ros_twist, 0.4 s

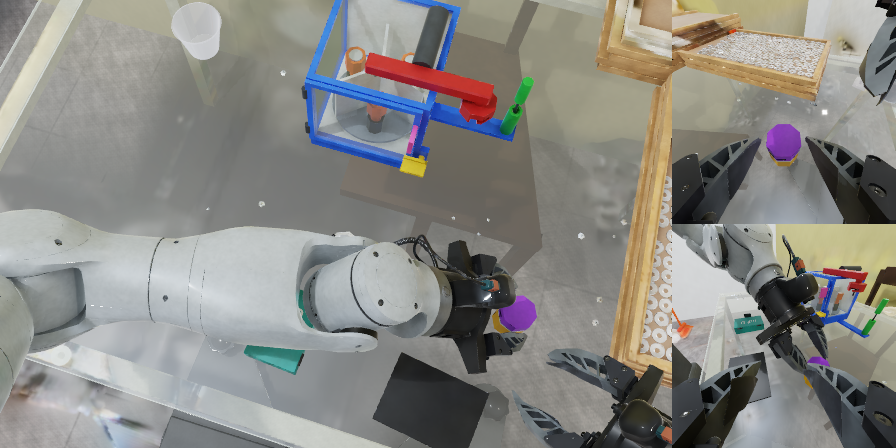R 261 -230 119, 36 81 -45, 91 -41 0, 55. L 346 -198 57, 29 -71 -64, -93 -38 0, 54. Camera 123 -42 834, 32 10 -94, 30 -95 0

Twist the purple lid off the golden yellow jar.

right_twist: {linear: {x: 0.000, y: 0.000, z: 0.000}, angular: {x: 0.00, y: 0.00, z: 0.00}}
right_gripper: {position: 0.056}
left_twist: {linear: {x: 0.004, y: -0.017, z: -0.015}, angular: {x: 0.00, y: 0.00, z: 0.00}}
left_gripper: {position: 0.013}
